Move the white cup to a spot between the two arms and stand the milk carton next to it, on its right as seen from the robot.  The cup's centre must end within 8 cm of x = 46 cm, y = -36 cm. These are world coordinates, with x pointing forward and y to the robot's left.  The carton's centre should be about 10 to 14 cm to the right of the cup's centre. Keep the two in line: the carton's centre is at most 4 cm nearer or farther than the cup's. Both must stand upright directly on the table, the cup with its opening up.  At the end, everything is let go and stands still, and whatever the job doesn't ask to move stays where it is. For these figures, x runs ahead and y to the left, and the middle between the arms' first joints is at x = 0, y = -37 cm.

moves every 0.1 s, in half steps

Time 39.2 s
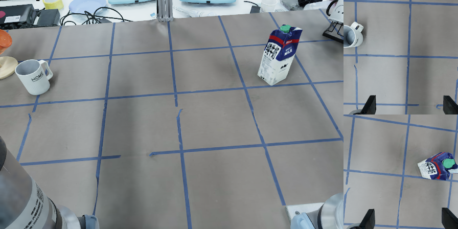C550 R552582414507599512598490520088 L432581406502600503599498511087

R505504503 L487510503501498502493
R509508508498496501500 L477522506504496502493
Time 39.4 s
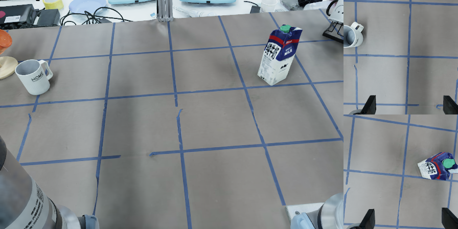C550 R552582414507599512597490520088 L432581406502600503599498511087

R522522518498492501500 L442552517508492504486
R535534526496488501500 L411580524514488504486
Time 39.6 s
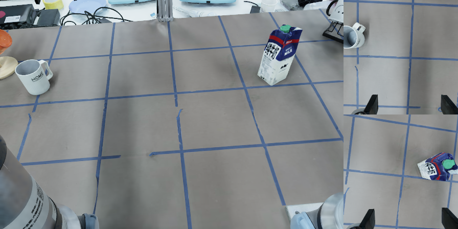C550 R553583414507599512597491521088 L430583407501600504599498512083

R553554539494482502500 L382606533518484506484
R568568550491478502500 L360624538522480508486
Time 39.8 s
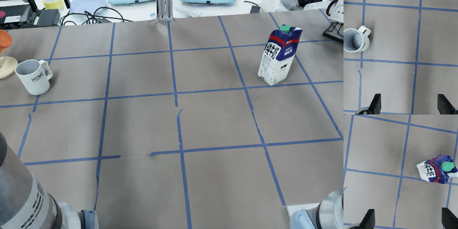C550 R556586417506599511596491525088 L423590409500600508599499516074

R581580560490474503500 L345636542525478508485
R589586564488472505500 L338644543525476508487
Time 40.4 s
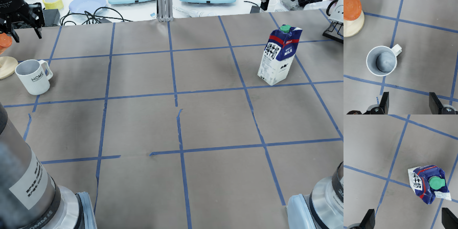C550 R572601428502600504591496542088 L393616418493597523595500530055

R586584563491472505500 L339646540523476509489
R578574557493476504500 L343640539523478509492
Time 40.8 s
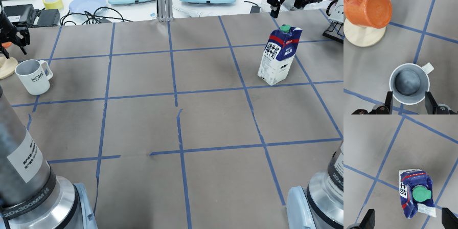C550 R581611435500600501586499551088 L375632423487594531592500539046

R529526523497490503500 L435562515510490502500
R517514514 L461538509507494502500
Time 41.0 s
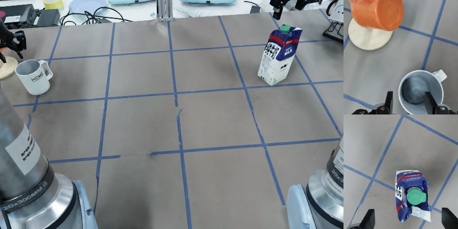C550 R583613436500600500585500553088 L370636424485593533591500541045

R509506508 L480520504
R505502506 L491510502
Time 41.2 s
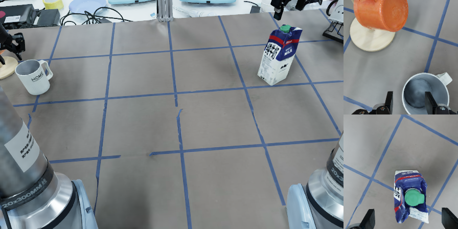C550 R584613437500600500584501554088 L369638424485593534591500542045

R503500503 L496506501
hold
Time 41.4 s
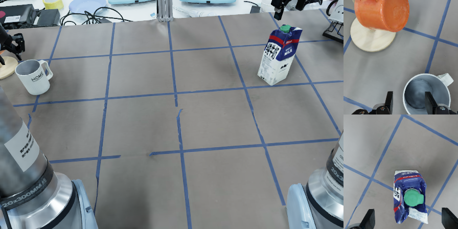C550 R584613437499600500584501554088 L368638424484593534591500542045

hold
hold
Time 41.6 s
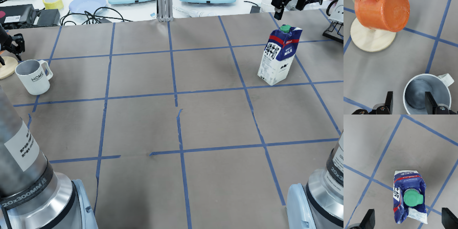C550 R584613437499600500584501555088 L368638424484593534591500542045

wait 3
R503512500502502499500 L500506500
R506524501502504499500 L497514500
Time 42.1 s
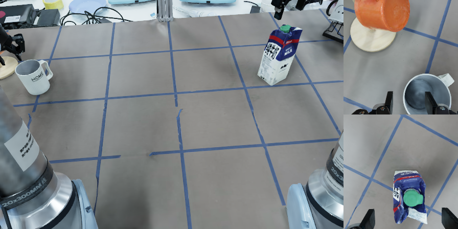C550 R584613437499600500584501554088 L368639424484593534591500542045

R508546501502508499500 L493534501
R511568501500510500500 L490552500
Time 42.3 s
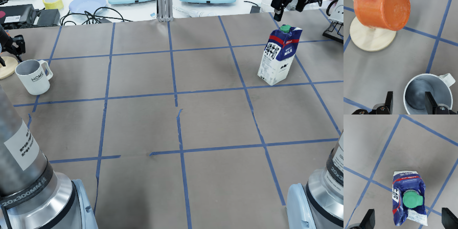C550 R584614437500600500584500554088 L368639424484593534591500542045

R511580501500510500500 L490562500
R508588501500510500500 L490568500
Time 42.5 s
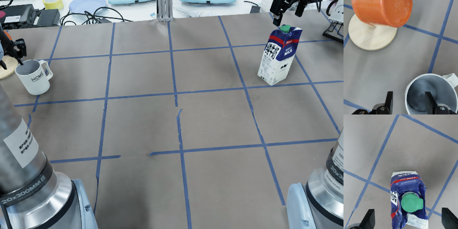C550 R585620438500600500586500551088 L367644424484593534591500542045

R504590499500508500500 L493570501
R502592499 L496572501
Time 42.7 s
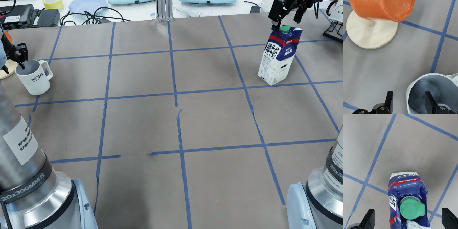C550 R585625438500600500587500550088 L367648424484593534591500542045

R502582499 L497562500
R502574499 L500554500
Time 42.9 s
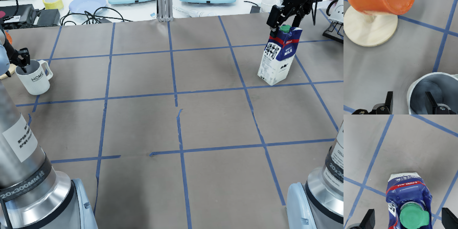C550 R585630438500600501587500549088 L367652424484593534591500542045

R502552499499500498460 L500536500500500500460
R500534497499500498460 L500522500500500500460
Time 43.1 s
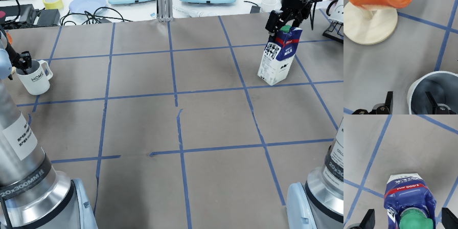C550 R585634438500600500587500549088 L367655424484593534591500542045

R500520497499500498460 L500512500500500500460
R500512497 L500506500
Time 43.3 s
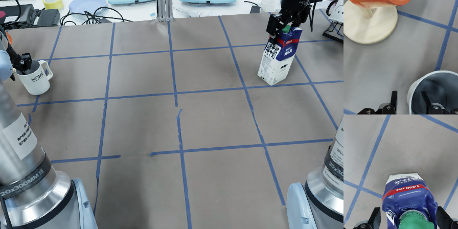C550 R586635438500600500587500549067 L367655424484593534591500542025

R499506498498500501460 L500502500500500500466
R499504498498500501460 L500500500500500500482
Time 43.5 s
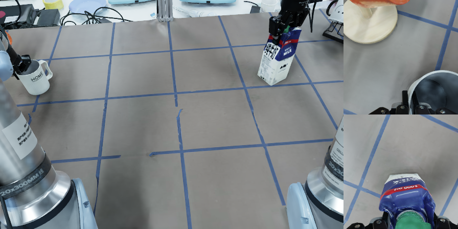C550 R586635438500600500587500549049 L367656424484593534591500542006

R499504498498500501460 L500500500500500500493
R499504498498500501460 L500500500500500500493
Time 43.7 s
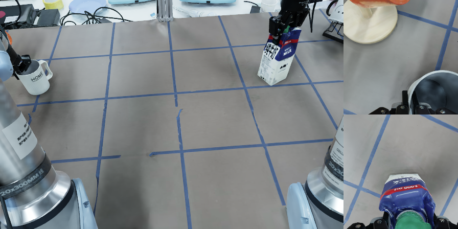C550 R586635438500600500587500549048 L367656424484593534591500542006

R499504498500500500460 L500500500500500500493
R499504498
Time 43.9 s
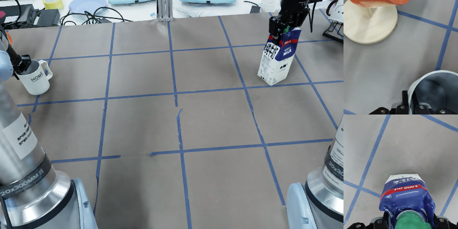C550 R586635438500600500587500549047 L367656424484593534591500542006

R499504498
R499504498
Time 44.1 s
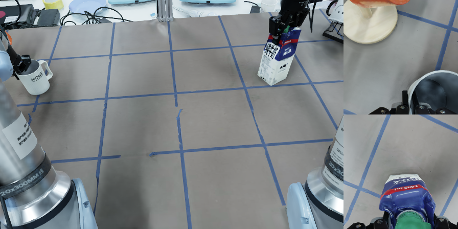C550 R586635438500600500587500549047 L367656424484593534591500542006

R500504497
R500482497 L500478500
R500458497 L500454500
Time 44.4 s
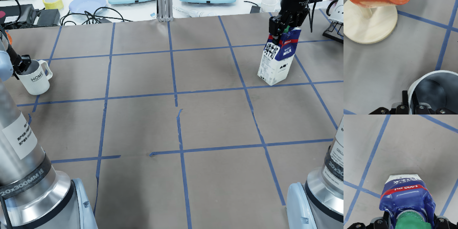C550 R586635438500600500587500549047 L367656424485593534591500542006

R500436497 L500432500
R500416500 L497414503
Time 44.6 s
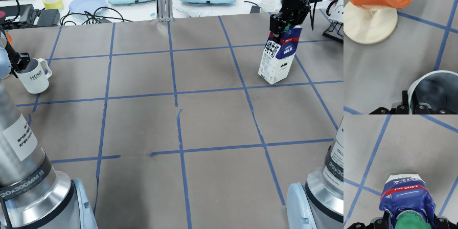C550 R586632437500600500587500549047 L367652424485593534591500542006

R500430500 L497428503
R500450500 L498448501
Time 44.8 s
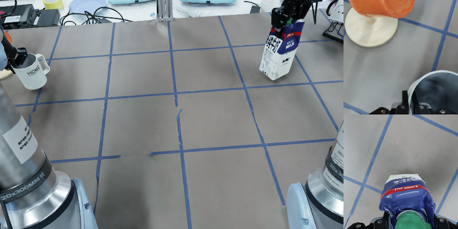C550 R586627438500600500587500549047 L367648424485593534591500542006

R500470500 L498466501
R500482500 L500480503
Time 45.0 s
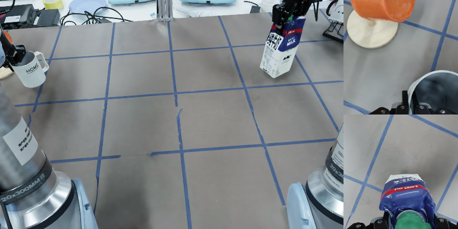C550 R586625437500600500587500549047 L367646424485593534591500542006

R500490500 L500486503
L498490504
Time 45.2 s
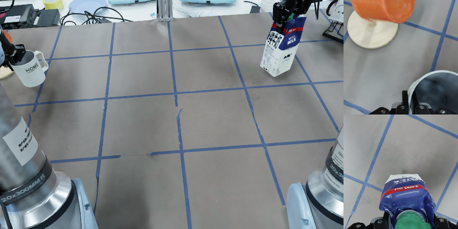C550 R586624437500600500587500549047 L367646424485593534591500542006

L500492503
R498504501 L498494501
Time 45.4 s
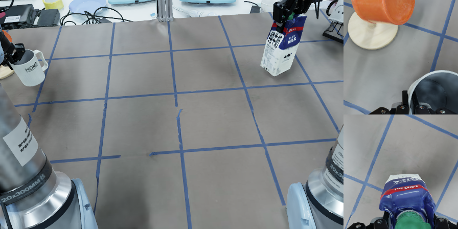C550 R586624437500600500587500549047 L367645424484593534591500542006

R498506501
R498506501
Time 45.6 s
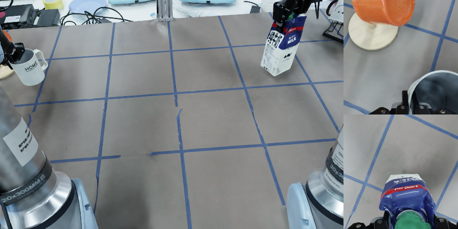C550 R586624438500600500587500549047 L367644424484593534591500542006

R500506500
R500506500
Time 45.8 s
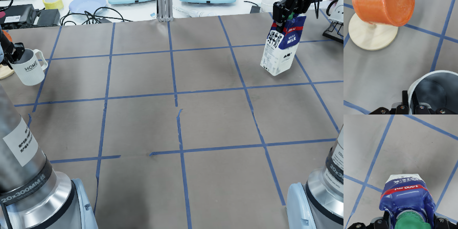C550 R586624438500600501587500549047 L367644424484593534591500542006

R500506497
hold
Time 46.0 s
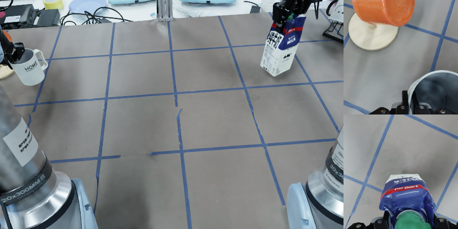C550 R586624438500600500587500549047 L367644424484593534591500542006

hold
hold
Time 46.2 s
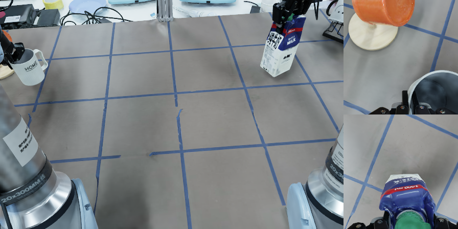C550 R585625437500600500587500549047 L367644424484593534591500542006

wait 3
R495498497 L516502494
R488498492 L532502492
R468498480 L577502477
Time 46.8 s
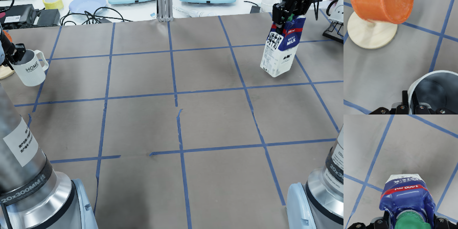C550 R585625437500600500587500549047 L368645424485593534591500542006

R449498467500502500490 L617498468
R424498449500504500490 L658498455
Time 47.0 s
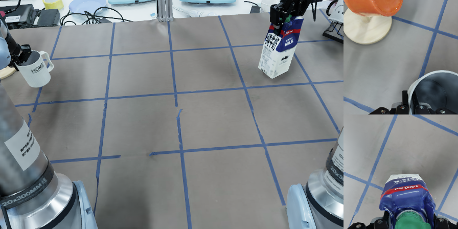C550 R582625435500600500588500548047 L374645422485593534591500542006

R405498436500506500490 L685498448
R389498423500508500490 L703498441
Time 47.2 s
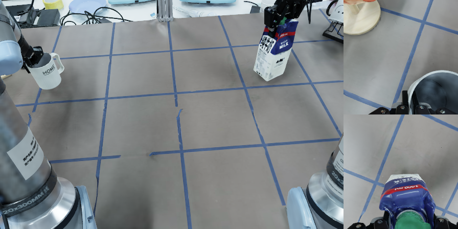C550 R577625432500600500588500547047 L385645419485593534591500542006

R379498416500508500490 L712496439
R373498413500508500490 L716496435
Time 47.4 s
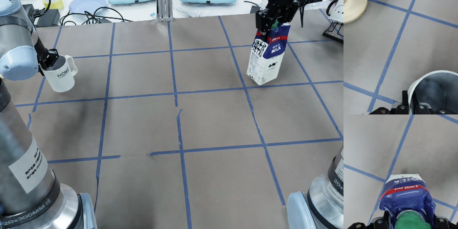C550 R572625428500600500589500546047 L395645416485593534591500542006

R372498411500508500490 L718496434
R371498410500508500490 L718496434
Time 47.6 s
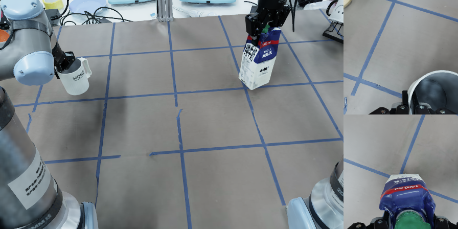C550 R562625421500600499590500544047 L411645412485593534591500542006

R371498410500508500490 L719498435
R369498408500508500490 L719498435
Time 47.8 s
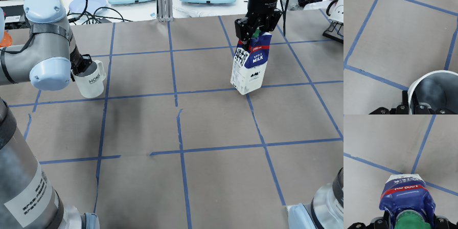C550 R556625417500600499590500543047 L421645409485593534591500542006

R368498410501508502490 L719498432
R368500410501508502490 L719498432
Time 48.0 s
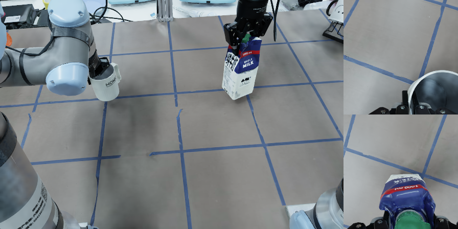C550 R547625411500600499591500541047 L437645404485593534591500542006

R368502410501508502490 L719498432
R379516416500508500490 L719498432
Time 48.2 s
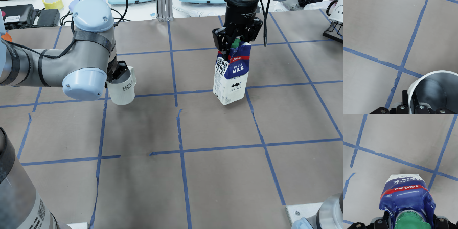C550 R539625405500600499592500540047 L451645400485593534591500542006

R388530421500506500490 L719498435
R415542441 L709516439
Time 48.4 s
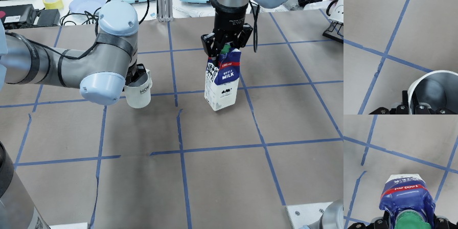C550 R532626401500600499592501538047 L464645396485593534591500542006

R437550456 L696534442
R461548472 L648550456
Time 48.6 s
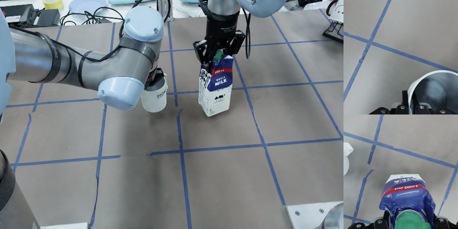C550 R528629398500600499593500538047 L476646393485593534591500542006

R479542484 L604560469
R488534492 L563556482
